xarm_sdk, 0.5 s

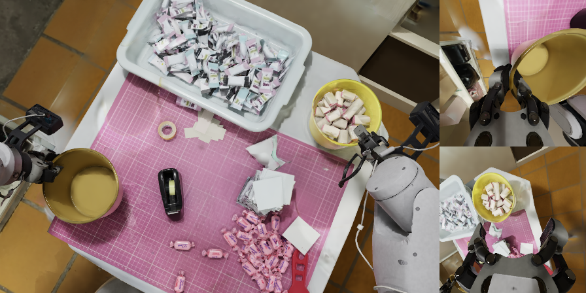R 597 -179 187, 52 7 -85, -27 -93 -24, 120. L 260 409 106, 23 -15 -96, -4 -99 15, 4. Camera 288 20 1014, 20 10 -98, 46 -89 0
right.set_servo_cartesian([597.2, -179.3, 186.6, -164.4, -27.6, -23.7])
right.set_gripper_position(845)
left.set_servo_cartesian([260.4, 409.1, 106.0, 171.4, -13.3, 0.0])
left.set_gripper_position(29)

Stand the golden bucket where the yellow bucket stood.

right.set_servo_cartesian([597.3, -179.2, 186.7, -164.4, -27.6, -23.6])
right.set_gripper_position(850)
left.set_servo_cartesian([258.9, 410.2, 97.1, 171.9, -13.1, 0.3])
left.set_gripper_position(282)
